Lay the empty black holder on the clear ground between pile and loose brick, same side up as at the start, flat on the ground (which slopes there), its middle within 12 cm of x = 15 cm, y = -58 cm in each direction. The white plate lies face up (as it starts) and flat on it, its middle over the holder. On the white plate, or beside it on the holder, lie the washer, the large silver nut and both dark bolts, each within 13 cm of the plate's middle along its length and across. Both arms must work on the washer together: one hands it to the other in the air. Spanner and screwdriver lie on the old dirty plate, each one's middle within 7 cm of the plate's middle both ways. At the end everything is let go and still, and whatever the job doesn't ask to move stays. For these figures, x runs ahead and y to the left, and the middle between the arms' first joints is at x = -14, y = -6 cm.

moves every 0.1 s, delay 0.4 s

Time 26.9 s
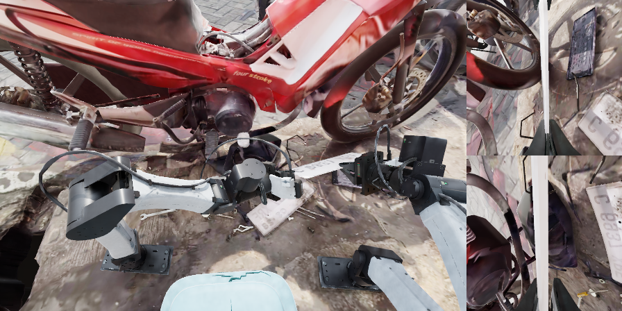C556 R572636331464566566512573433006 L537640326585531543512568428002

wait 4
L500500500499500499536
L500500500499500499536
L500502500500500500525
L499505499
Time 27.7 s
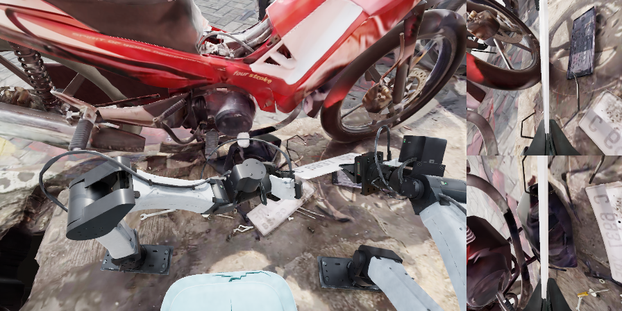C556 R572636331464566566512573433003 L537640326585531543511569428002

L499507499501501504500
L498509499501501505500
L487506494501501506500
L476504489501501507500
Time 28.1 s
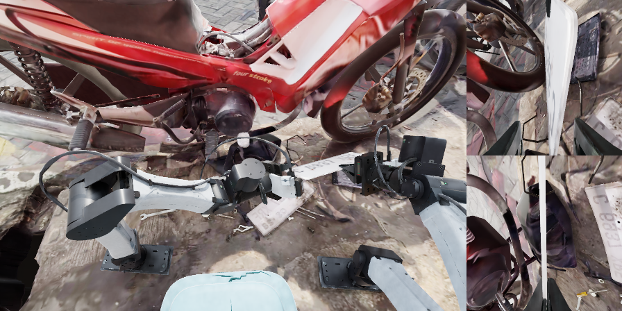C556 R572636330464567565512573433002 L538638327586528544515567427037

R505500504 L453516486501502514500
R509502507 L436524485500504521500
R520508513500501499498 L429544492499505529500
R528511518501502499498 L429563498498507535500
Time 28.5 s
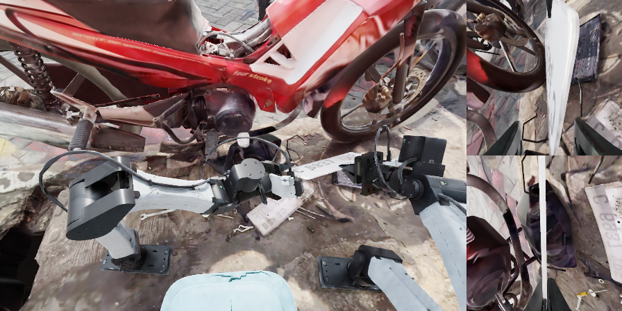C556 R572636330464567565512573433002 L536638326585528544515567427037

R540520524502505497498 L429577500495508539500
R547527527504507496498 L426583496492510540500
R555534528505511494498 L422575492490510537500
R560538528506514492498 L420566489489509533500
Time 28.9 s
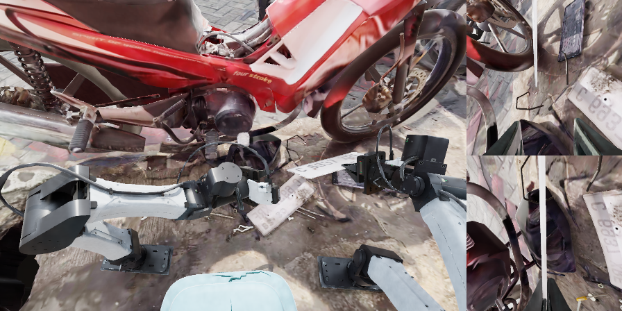C556 R575638331466567566512573432002 L522640323583537543509567426037

R566538527508517491498 L417559485488508529500
R573535527509520489498 L415556481486507527500
R576532525511521487498 L416550479482506524500
R577529524512522486498 L419545477479505522500
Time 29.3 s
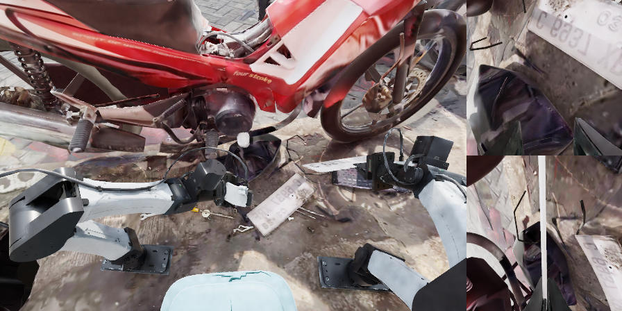C556 R592650339476570567505570429002 L497663327564566538486559421037

R567527520512520486498 L427536476473506518500
R557525517511518486498 L434530474468506515500
R543523515510514487498 L451527473466507510500
R535522514509511489498 L467523475467508505500
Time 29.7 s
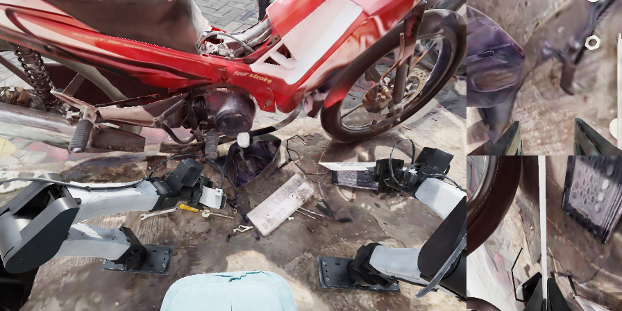C556 R612666344495570572496571430002 L472677329546583531478544413037

R527522511508509491498 L483523473473509500500
R521522508507507492498 L492524473479508498500
R515521505506506494498 L498518473485508498500
R512519504506505495498 L501512477490508497500
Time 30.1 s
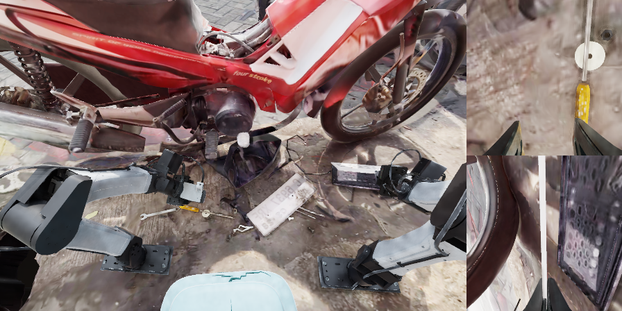C556 R626679347512566574493575434002 L452686330533594512481519404037

R510515503505504496498 L501505482493507497500
R508512502505503497498 L501503482493506498500
R507507501504503497498 L499502480492506499500
R505507500503502498498 L498502478491505499500
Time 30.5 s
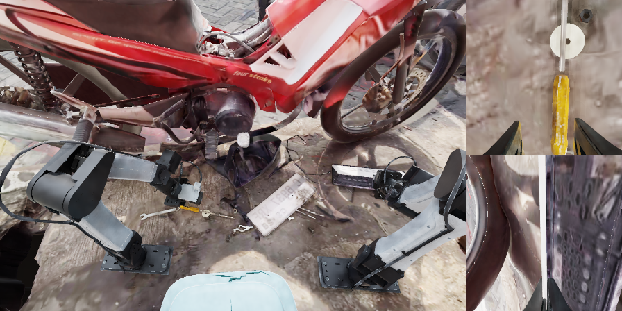C556 R630689348518563575494577437002 L449694328532595496479503402037

R504506498 L498502478491505499500
R503505497 L498502478491506499500
R503505496 L498502478491506499500
R503505496 L498502478491505500500
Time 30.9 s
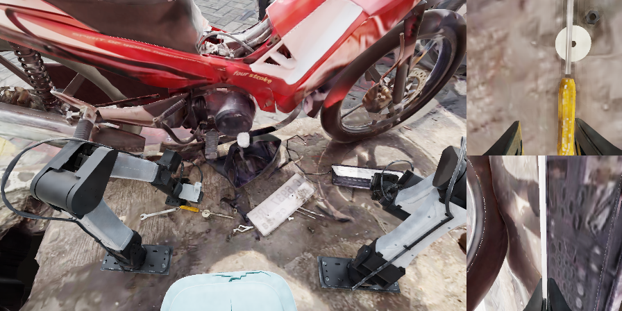C556 R631692349520560577495580440002 L450694329533594497478505403037

R503505496 L498501478491505499500
R503505496 L498501478491505499500
R503505496 L498501478491505500500
R503505496 L497501478491505500500
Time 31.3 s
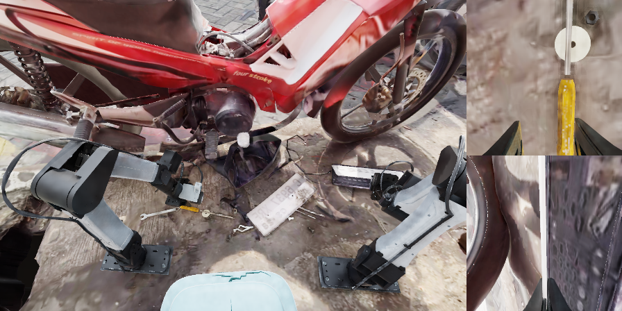C556 R631693349521559578496580441002 L450694329533594497478505403037

R502505496 L497501478492505500500
R502504496 L497501478491505500500
R502504497 L497501478491505500500
R502504497 L497501478491505500500
R501504497 L497501478491505500500
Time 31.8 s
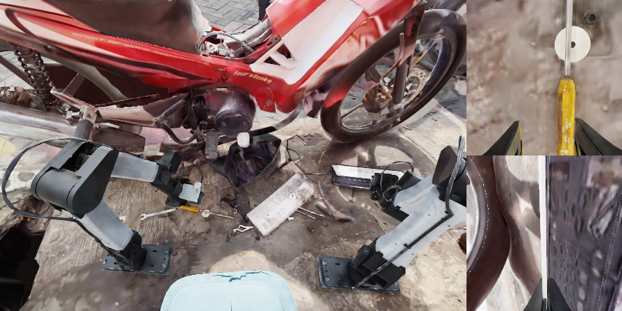C556 R631693349521558579496581441002 L450694328533594497478505403037

R501504497 L497501478491505500500
R501504497 L497501479492505500500
R501504497 L497501482493504500500
R501504497 L497501486494502500500
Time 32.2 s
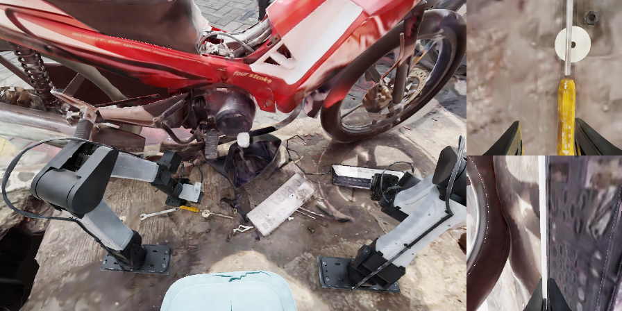C556 R631693349521558579495581442002 L450694329534594497478505403037

R501504497 L497501488495501500500
R501503497 L497501489495501501500
R501503497 L497501489495500501500
R501503497 L497501489495500501500
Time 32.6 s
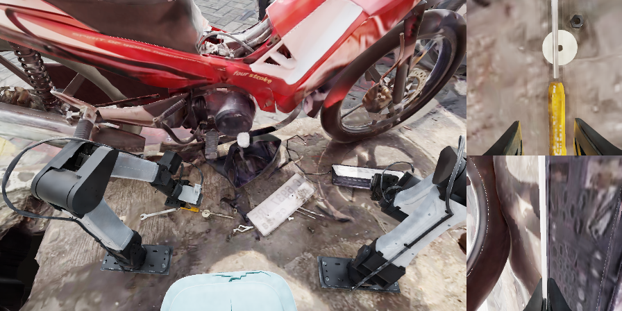C556 R631693349521558579495581442002 L450694326534594493474503403037

R501503497 L497501490496500501500
R501503497 L497501490496500501500
R501503497 L497501490496500501500
R501503498 L497501490496500501500
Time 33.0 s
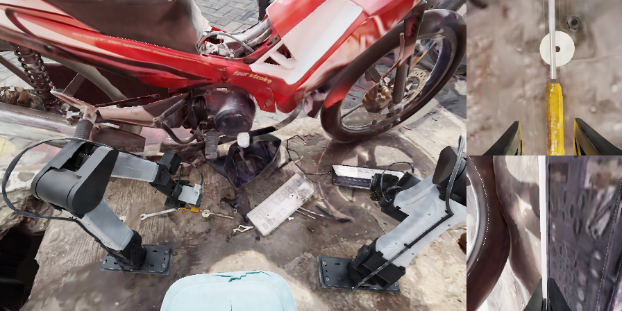C556 R631693349521558579495581442002 L450694326534594493474502404037

R501503498498501500528 L497501490496500501500
R500503498498501500528 L498501491496500501500
R499502499499500500519 L498500493497500501500
R496499502 L499500496
R495498503 L500500498
R495498504501498501500
R495498504500498502500
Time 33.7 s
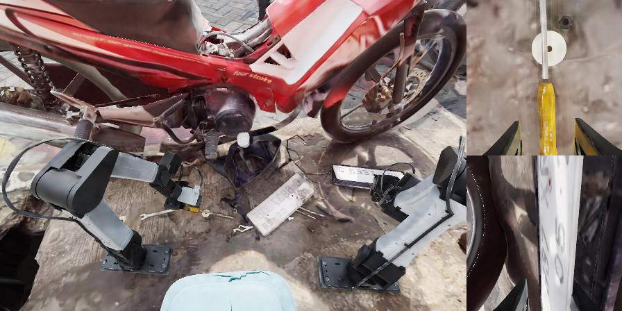C556 R633694348524559577494580440028 L449695324534594490474500403037

R495499504499498502500
R495501504497497503500
R495501505495497503500
R496502504493498503500
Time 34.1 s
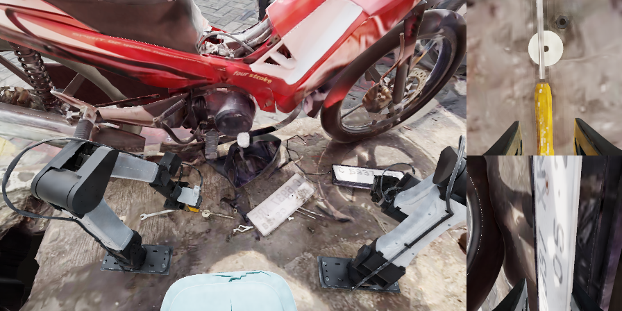C556 R633694347525560576494579439029 L449695324533594490474499403037

R496503502491498503500
R496499500491498503500
R496500497490499503500
R494498493489499503500
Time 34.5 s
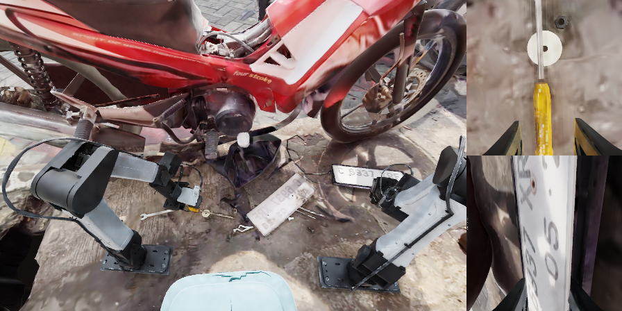C556 R633698345524566571491575434029 L449695324533594489474498403037

R493497490488499504500
R491496485491499503500
R489494482494499503500
R487481483496497503500
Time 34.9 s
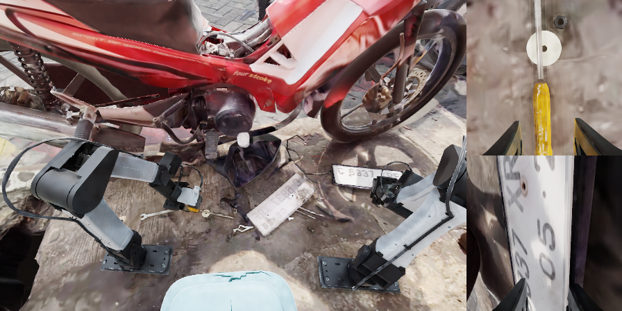C556 R633699345523571567490570429029 L449695323533594489474498403037

R486467488498496502500
R472449491496484496500
R453443488492473493500
R435461482485463490500
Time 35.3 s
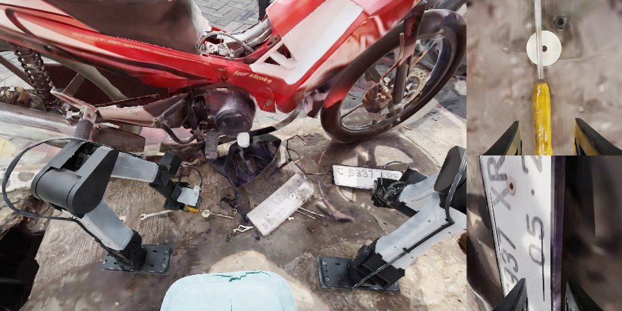C556 R632699339522578559489562422029 L449695323533594489474498403037

R425481479479456489500
R426502473475453488500
R432509468475453486500
R442505467479452483500
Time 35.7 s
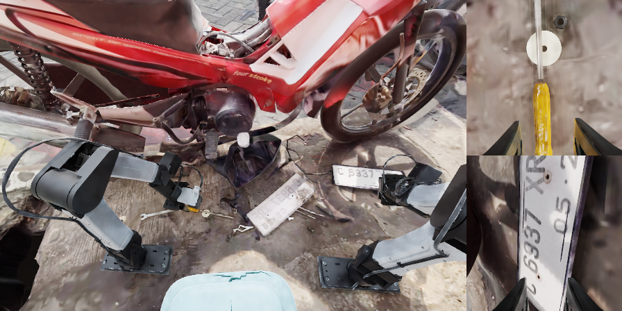C556 R627681337522576561505561421029 L449695323533594489474498403037

R448501468483451481500
R453498468485450481500
R455498468487450482500
R456498467487449484500
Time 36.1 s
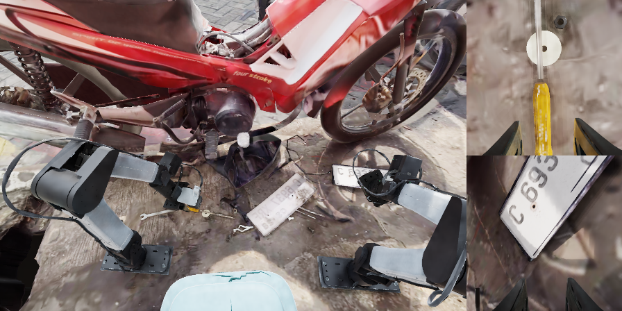C556 R606678333509585551550541424029 L449695323533594489474498403037

R455498466487448486500
R454497465488447488500
R453496464488447491500
R455494463489448493500
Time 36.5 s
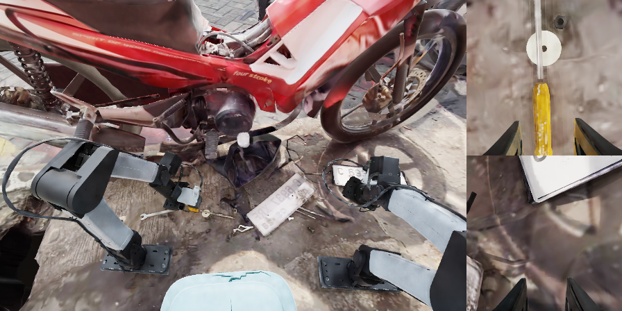C556 R592678326504590543588517455029 L449695323533594489474498403037

R457494462489449494500
R462493464490454496500
R465493467491457497500
R470496471492463499500
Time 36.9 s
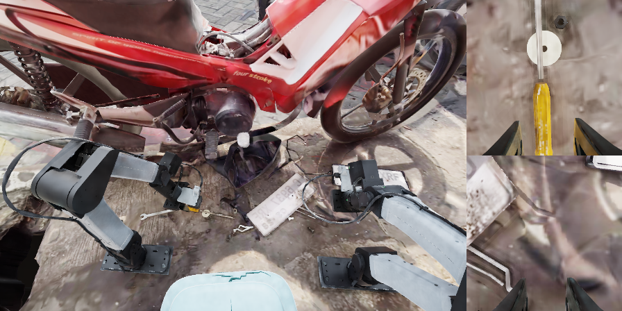C556 R578678318497594533600501506029 L449695324533594489474498403037

R474499473493467500500
R479506477494474501500
R482512479494479502500
R486515482494486503500
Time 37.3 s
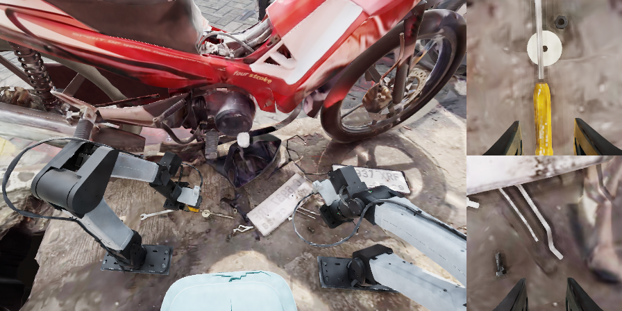C556 R567679308493598520585496552029 L449695324533594489474498403037

R488513487496491504500
R488506493498495505500
R488501495498497506500
R489498495498498506500
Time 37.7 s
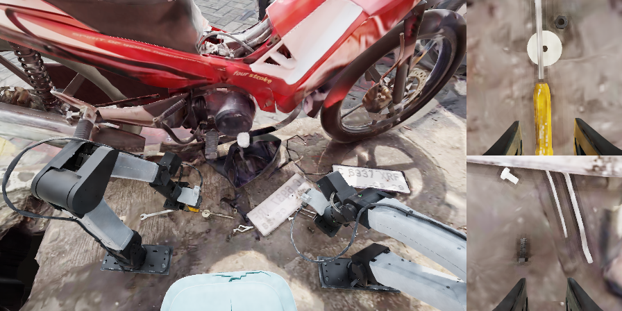C556 R563681303492599513569496573029 L449695324533594489474498403037

R490498493497498506500
R491498492497499506500
R491498492497499505500
R491498492497499505500
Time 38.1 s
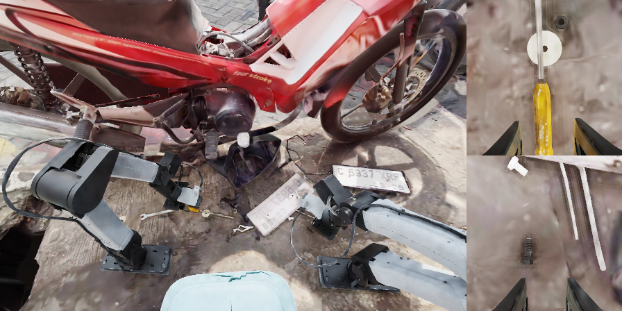C556 R562684302493599512565496576029 L449695324533594489474498403037

R491498492497499505500
R491498492497499505500
R491498492497499505500
R491498492497499505500
R491498491497499505500
R493498492497499505500
R495498493497500503500
R497499494497501502500
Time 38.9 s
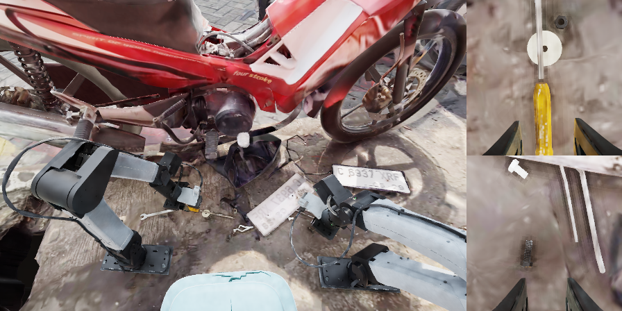C556 R562684302492599512565496576029 L449695324533594489474498403037

R498499494497501502500
R498499494498501502500
R499499495
R499499495
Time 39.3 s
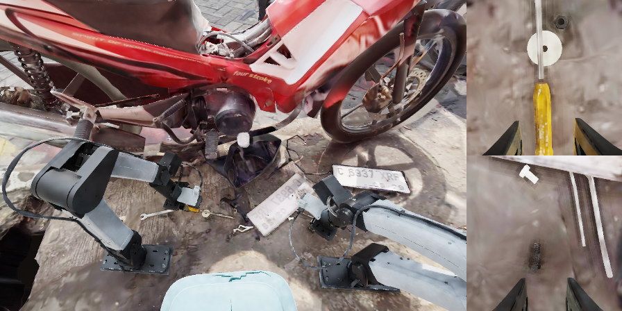C556 R560684301489599512564498577029 L449695324533594489474498403037

R499499495
R499499495
R499499495
R499499495
R499499495
R500500496
R500500497
